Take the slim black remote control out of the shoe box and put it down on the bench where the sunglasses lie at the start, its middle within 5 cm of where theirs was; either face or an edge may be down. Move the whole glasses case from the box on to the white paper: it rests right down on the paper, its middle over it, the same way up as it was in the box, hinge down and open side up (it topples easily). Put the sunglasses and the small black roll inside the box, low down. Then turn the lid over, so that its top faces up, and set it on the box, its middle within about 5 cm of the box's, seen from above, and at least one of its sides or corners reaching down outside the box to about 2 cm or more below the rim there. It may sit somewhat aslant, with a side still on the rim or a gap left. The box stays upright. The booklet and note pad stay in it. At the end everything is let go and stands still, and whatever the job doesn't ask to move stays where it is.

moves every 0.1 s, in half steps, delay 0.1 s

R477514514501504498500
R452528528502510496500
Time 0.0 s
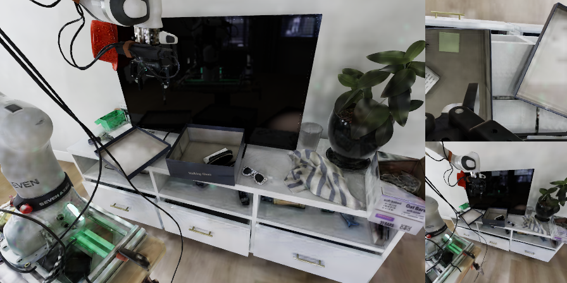C535 R439576446484599497405485527087e378470359

R413550553502518494500
R380568570503524493500
R361578579504528491495
R356584581504530491495
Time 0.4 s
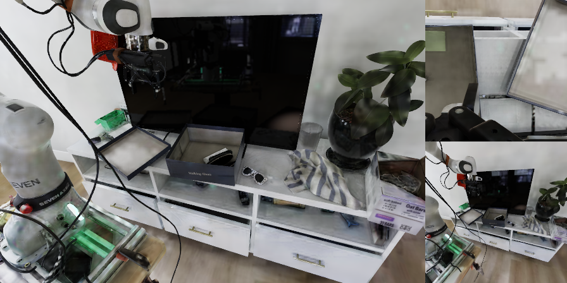C535 R427583454487599498406488533087e377470361

R358584582506530492494
R361584581506532492500
R364584583505532493500
R364586584505532493500
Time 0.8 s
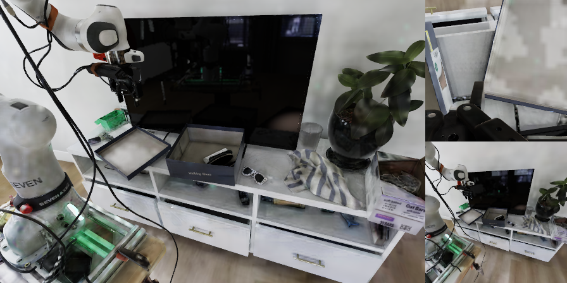C535 R407593464491600501410492544080e376470365

R363586586505532493500
R362588588505532493500
R365588592503532493494
R365588596503532493494
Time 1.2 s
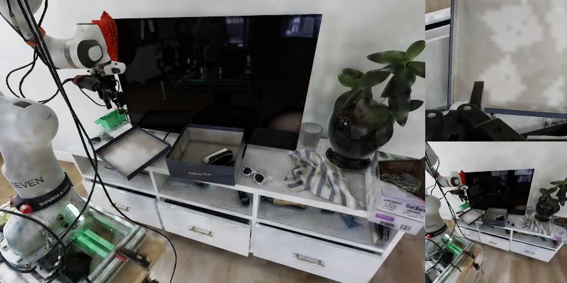C535 R383607477497600505419495558079e376472380

R366588600503532493493
R362590603503532493500
R362592605502532494500
R359594606502532494500
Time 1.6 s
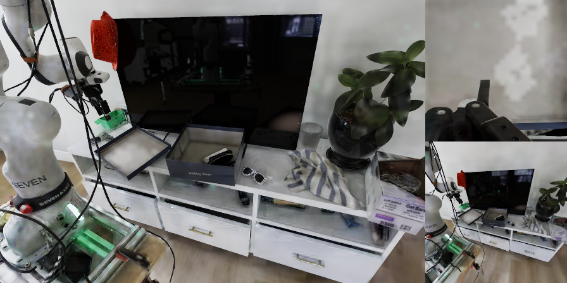C535 R362619488503600506427498569071e376478397

R363596608503532493500
R364596609504530491500
R367596608503530488494
R368596606501532487494
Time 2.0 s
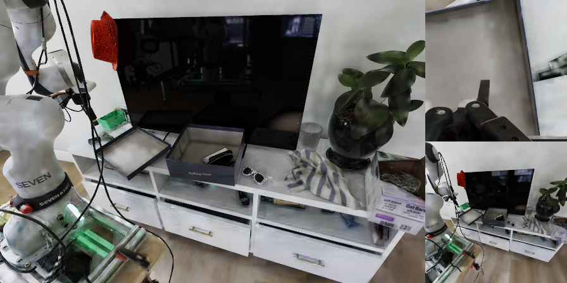C535 R340631500505600508438497578070e369489415

R370594606502532486493
R369594608502532486500
R398602596502526486500
R424610585503520488500
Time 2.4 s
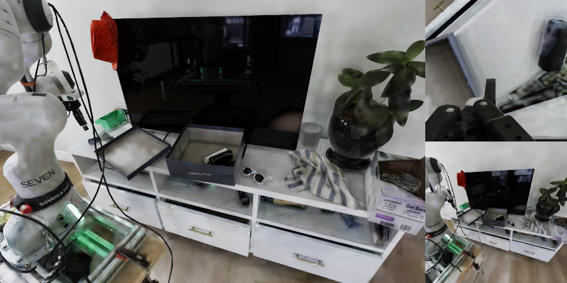C535 R319644512510599507450499586062e357505428

R465608564502514490500
R495600548501510492500
R508566534500508494500
R508532527500506494500
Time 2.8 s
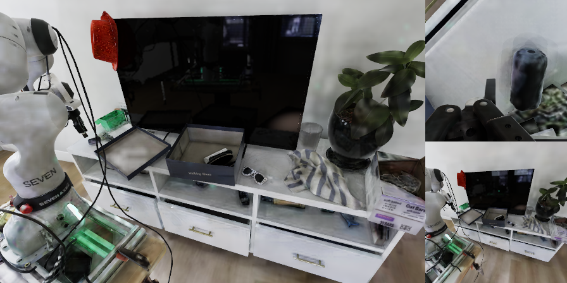C535 R312660519513599507455500589062e349520434

R502506522
R498494516
R500492511
R501496507
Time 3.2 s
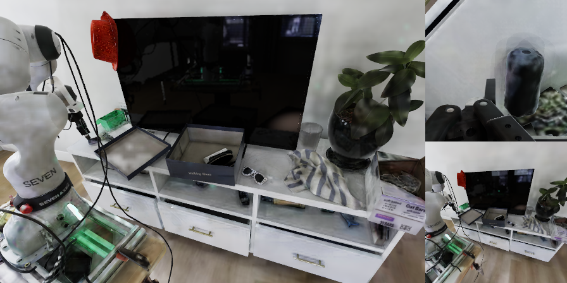C535 R313662521514599507456500590062e349525436

R501498503
hold
hold
R502504501
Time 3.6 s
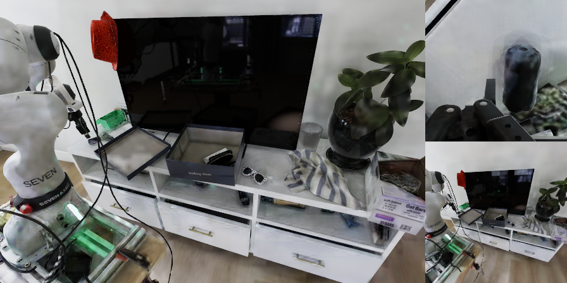C535 R313662522516598507457501590062e348525436

hold
hold
hold
hold
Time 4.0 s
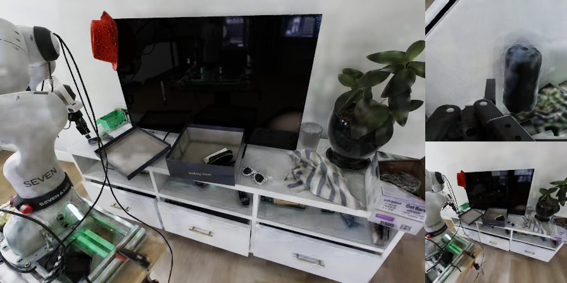C535 R313662522516598507457501590062e348525436

hold
R511504500
R520510499
R522524500
R520538499
R513546501
R508552506
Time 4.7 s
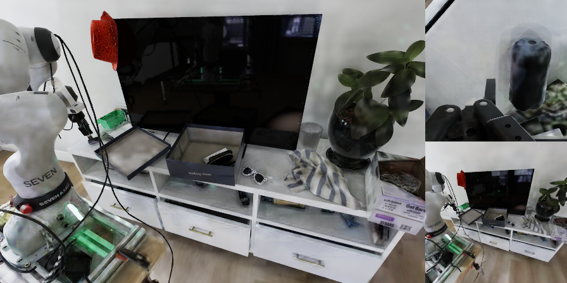C535 R316664522518598506458502591062e348526436

R504550512504498506500
R503550514504498506500
R498536514504498506500
R497522514504498506500
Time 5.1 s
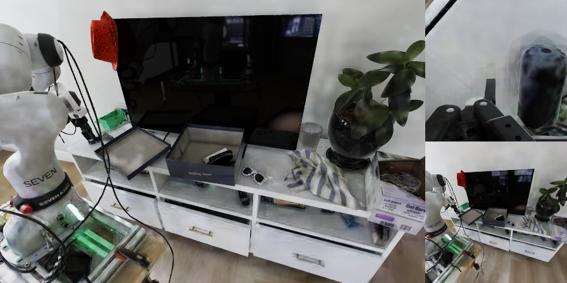C535 R318672521518598505458503591062e347531438

R495510513504498506500
R495504513504498506500
R495502511504498506460
R496502509504498506460
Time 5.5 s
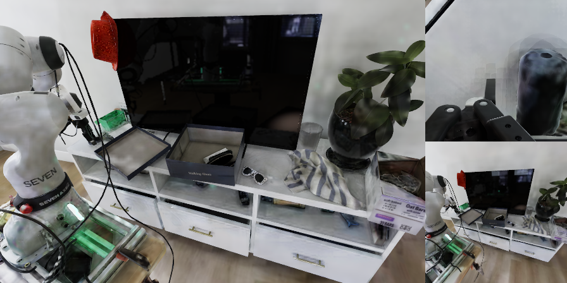C535 R318673521518598506458503591061e347533438

R497504507502498505460
R499504502500498504460
R500504500499498502460
R499502497499498502464
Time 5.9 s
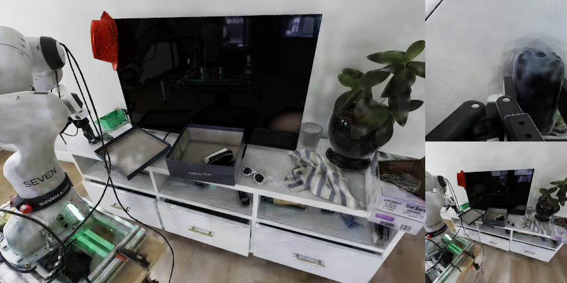C535 R318673523516598507458500591036e348533438

R498502495499498502464
R498502495499498502464
R498502495
R498502495
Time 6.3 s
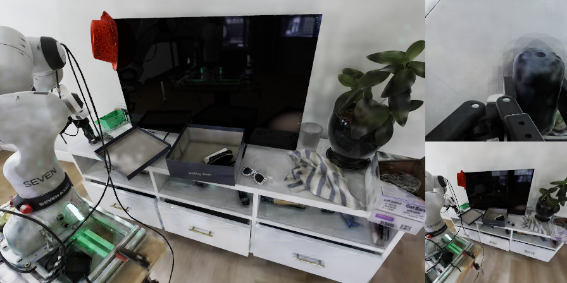C535 R318673523516598508457500590036e348533438

R498502495
R499502493
R499478493
R499452493
R499434493
R502414494
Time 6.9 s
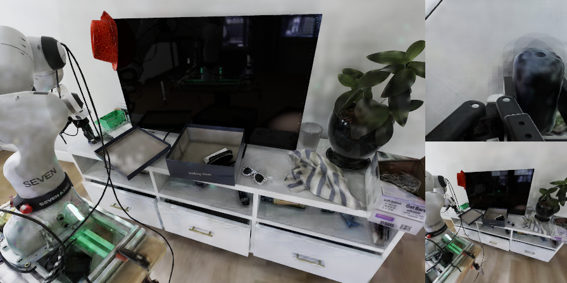C535 R317673523515599508456499590036e348532438

R507422494
R510440491
R512458486495502496490
R513472484495504496490
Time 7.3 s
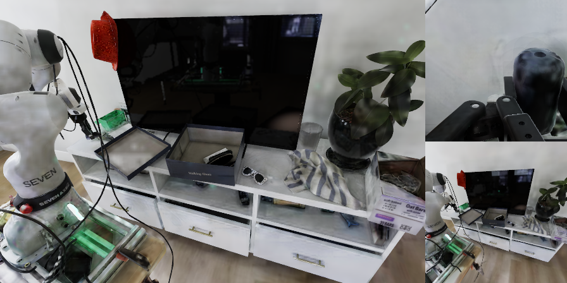C535 R316666524514599510456497590036e349528437

R512476486495504496490
R512476487495504496490
R510474491495502496490
R509478495
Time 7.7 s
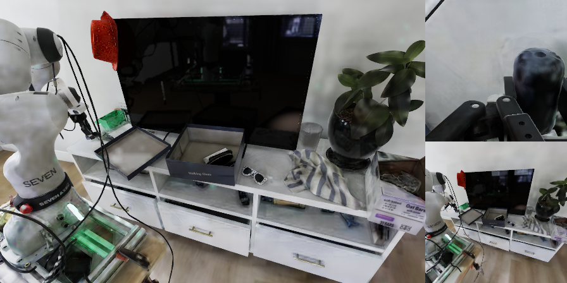C535 R317665523514599508457499590036e349526437

R504486495
R502496496
R499504497
R498506499
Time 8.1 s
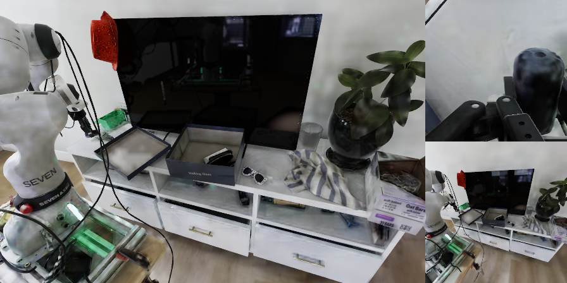C535 R318662522516599507457501590036e349524436

R497506501
R496504505
R496504505
R496504505
R496504505
R498504506
R498504506
R500504506
R500504506
R523486497502498501490
R547468487503494499490
R585436468503486499490
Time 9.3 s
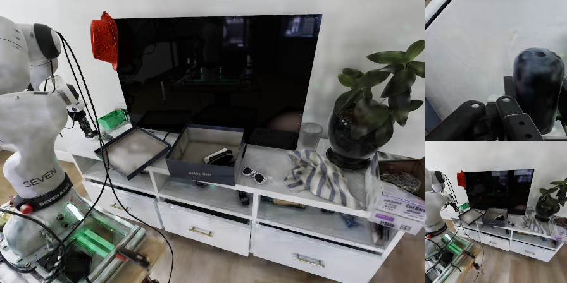C535 R318662522516598506456501590036e350523436

R616406448502480501490
R638380432504478502490
R651368417504476502490
R655370406504474500490
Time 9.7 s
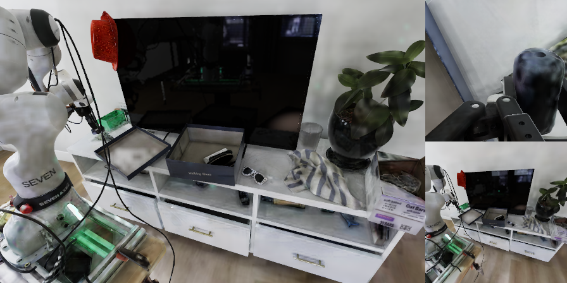C535 R333653520516598508449501586036e356512432

R656378395503472499490
R655394391504470500490
R656408389504470502490
R659426388504470502490
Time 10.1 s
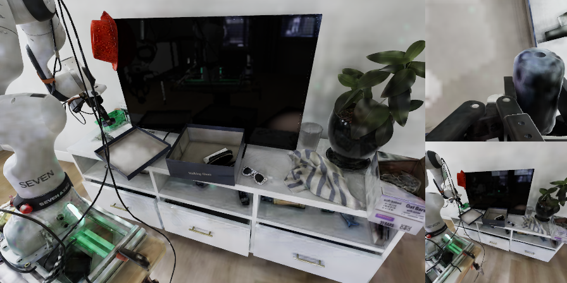C535 R357638511516598511439501579036e367495422

R660438391504468502490
R659454392506468500490
R658466394506468500490
R656474395506468500490
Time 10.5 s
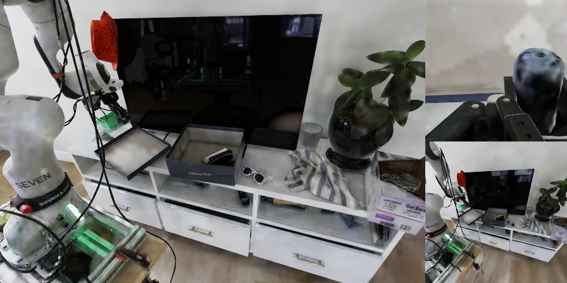C535 R383631499515598513429501570036e378485411

R654480399506468500490
R652482403506468500490
R651482406506468500490
R648482409506468500490
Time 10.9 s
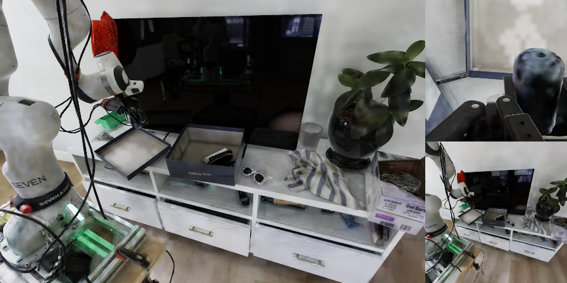C535 R409630486513598515419501559036e387481404

R644482412507468499490
R643488416507468499490
R644496419507470499490
R640524423507470499490
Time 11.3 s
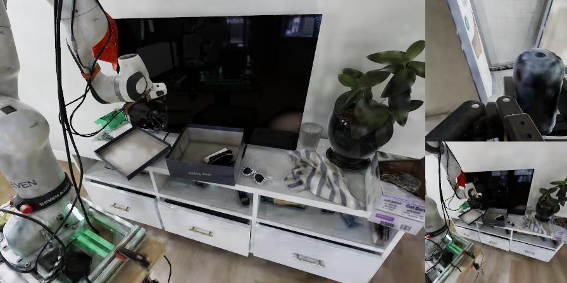C535 R431630475510598517412501548036e396481398

R635552430508470497490
R618592445509474499490
R604620463509476499490
R574628487508480501490
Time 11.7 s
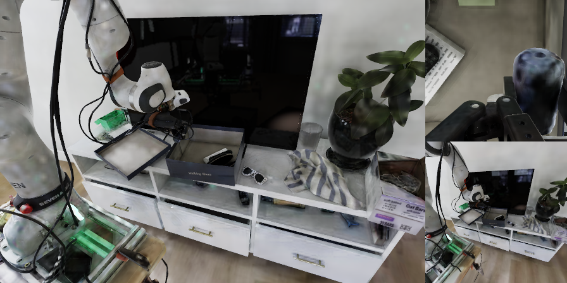C535 R456636460509598519406501535036e412485394

R550624505509484499490
R529616518507490499490
R516608524507492499490
R508594527506494496490
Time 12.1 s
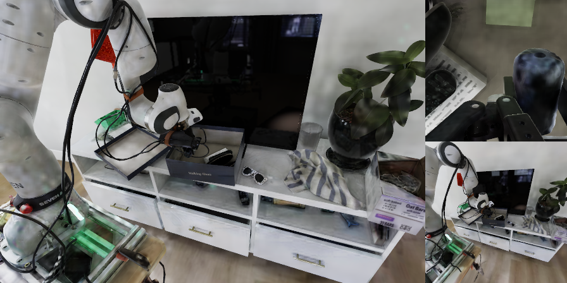C535 R464654457506598521405500530036e427498398

R506584526506496496490
R505568524506496496490
R504554521506498496490
R506532518506498496490
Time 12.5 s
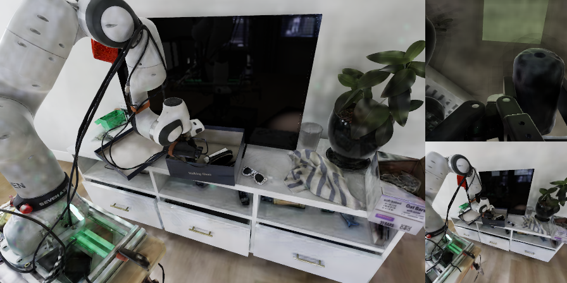C535 R464667458505598521404499529036e432509404

R505514513506498496490
R505500513506498496490
R504494510506498496490
R503492510506498496517
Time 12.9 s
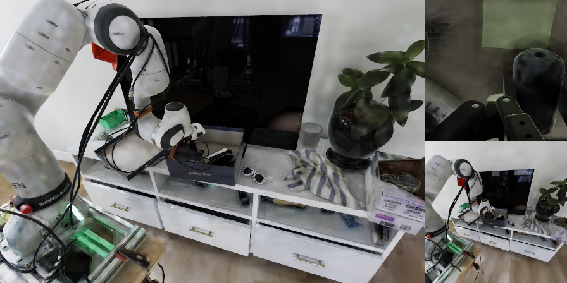C535 R465671459506598521404499528036e434513406

R501492509506498496517
R498494506503498497517
R495498502503498499510
R494500500
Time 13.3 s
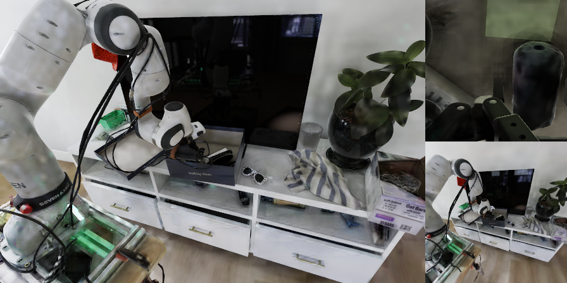C535 R465670461507597523404500528052e434513406

R494500498
R495500496
R497498497
hold
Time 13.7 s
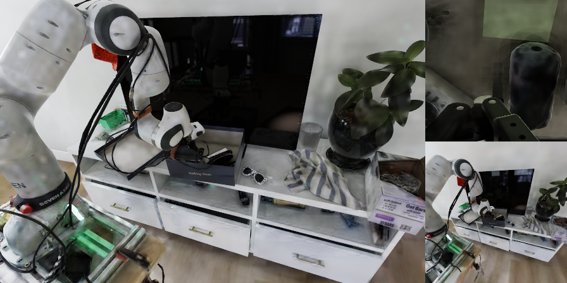C535 R465671461507597524404501527052e434513406

hold
hold
hold
hold
hold
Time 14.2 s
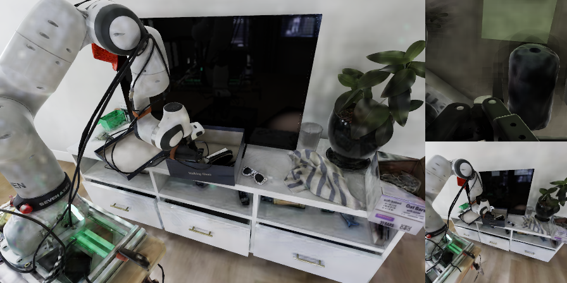C535 R465671461507597524404500527052e434513406

hold
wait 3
R500470496
R499442493
R511412485498494499500
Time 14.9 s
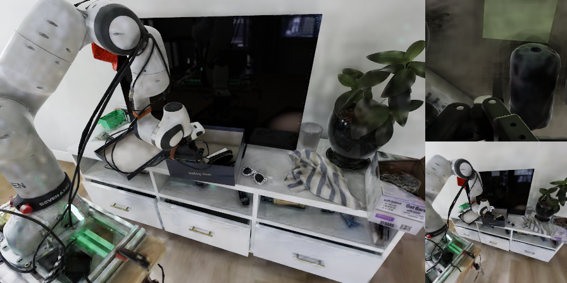C535 R465670460507597524404500528052e434512405

R519390475496488500500
R552376457490474498500
R584368444486460497500
R615376431483448495500
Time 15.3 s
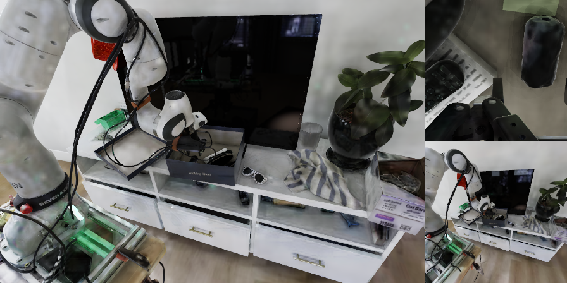C535 R470656459507597525402501522052e433503395

R633390425481440494500
R647420426482434492506
R654448436481432494506
R657476444483430495506
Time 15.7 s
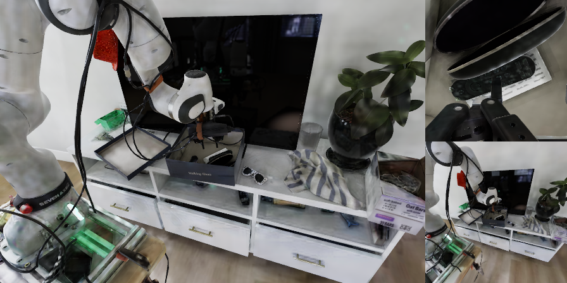C535 R491639446506598517400507494056e433495377

R660496453484428498500
R664518459487428499500
R669532462489428500500
R656574469491434501500
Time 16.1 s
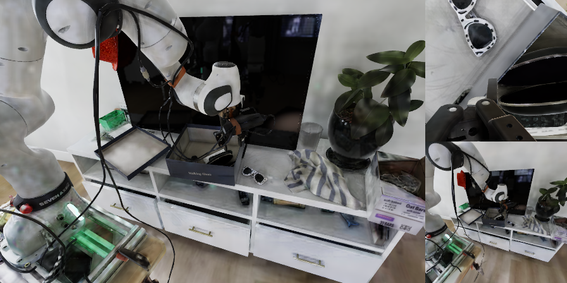C535 R514634434507599508409510460060e438499370

R643612474491438501500
R604642489494452504500
R575658503496464505500
R547644517498478506500
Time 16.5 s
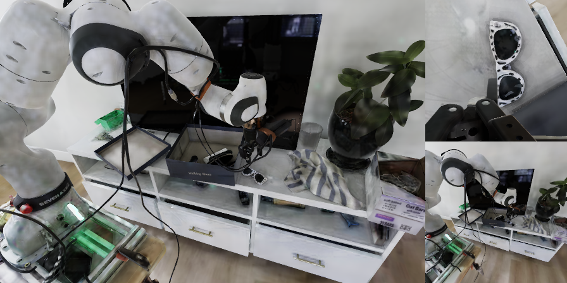C535 R533646426507600505423509437060e448514367

R531624526498486504500
R523580529499490502500
R520544525500492500500
R519520521500494500500
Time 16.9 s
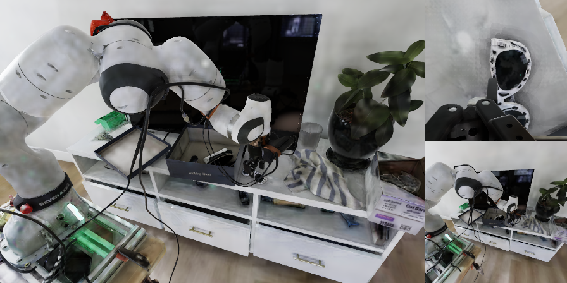C535 R536662427505600504427506432060e454528369

R517510516
R512510513
R505514513
R502516512
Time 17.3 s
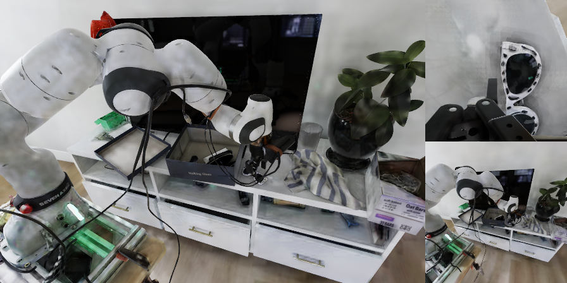C535 R538662428506600505427508432060e454530370

R498514510
R498508506
hold
hold
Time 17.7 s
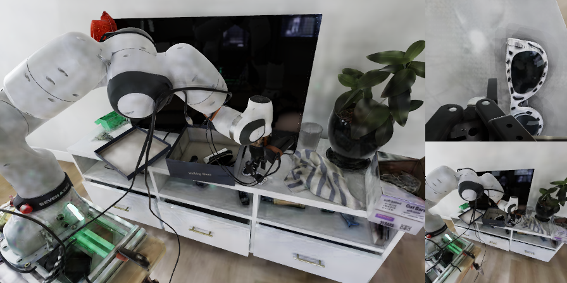C535 R538664429505600504429507430060e455532372

R499496497
R499496497
R496498498
R496498498
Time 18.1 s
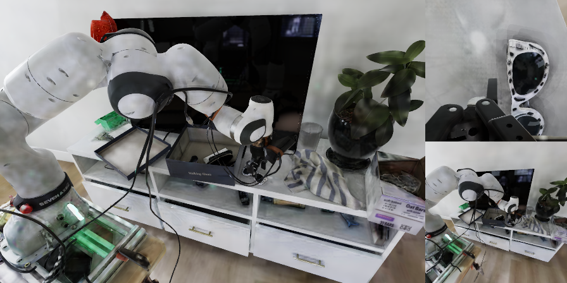C535 R538664429504600505428506431060e455532372

R496498498
R496498498
R496498498
R496498498
R498516499
R499536502500498500500
R500550504
R503558508
R511560511
R516558513
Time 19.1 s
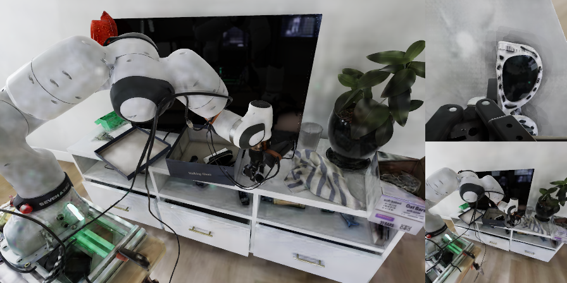C535 R536669428502600503429504430060e455535373

R519544512502498494500
R521528513503500493500
R521516513505500493500
R521508513505500493500
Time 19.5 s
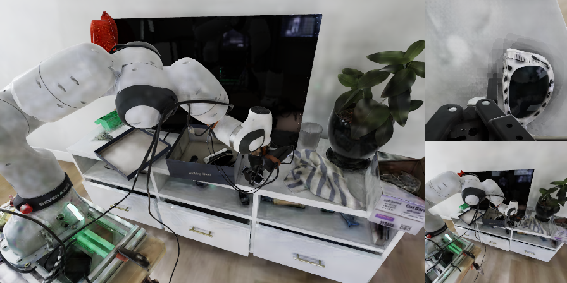C535 R536675428502600503429503430060e456539374

R519508512505500493460
R517508511505500493460
R513510510502500494460
R508508506502498496460
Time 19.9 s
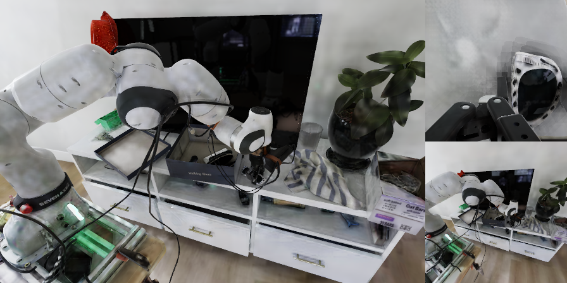C535 R537675429503600504429505430044e456540374

R505502504501498498460
R505502504501500498460
R502502501501500498460
hold
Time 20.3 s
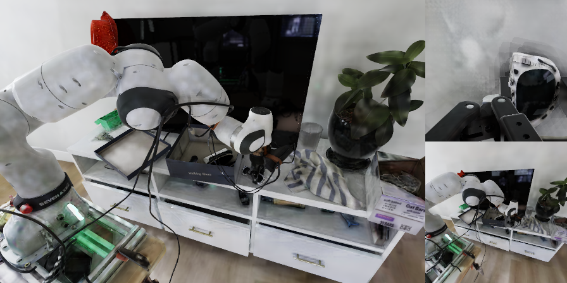C535 R538675430504600505429506430042e456540374

hold
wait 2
R503478499
R503452497
R507434494
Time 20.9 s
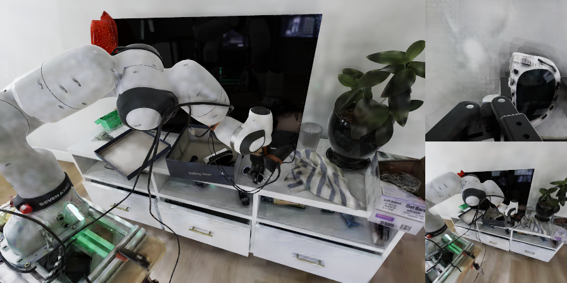C535 R539675430505600505429507430042e456540374

R505416493
R497428492
R485446489
R473466487497500507490
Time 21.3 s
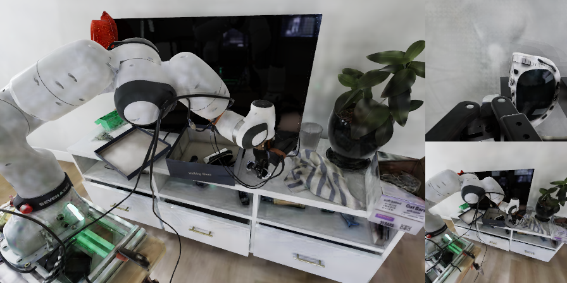C535 R543667431508599506429510430042e456537374

R469478487496500509490
R472484489497500507490
R482488492
R491492496
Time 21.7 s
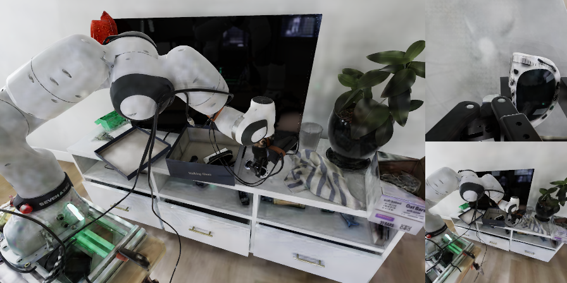C535 R540665429506600505429507430042e455533373

R498496499
hold
R503502503
R503504503
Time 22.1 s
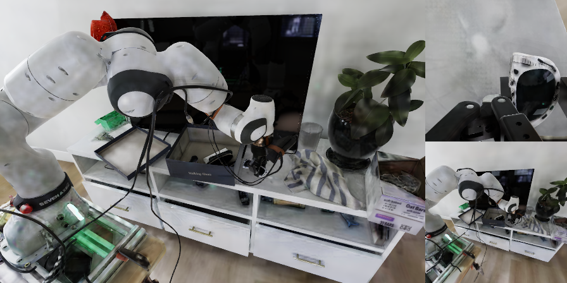C535 R539663429505600504429506430042e455531373

R504504502
R506504502
R506504502
R506504502
R506504502
R506504502
R506474502502506501490
R506446502502514501490
R500396504502530501490
R491350505500544500490
R452354521499562502490
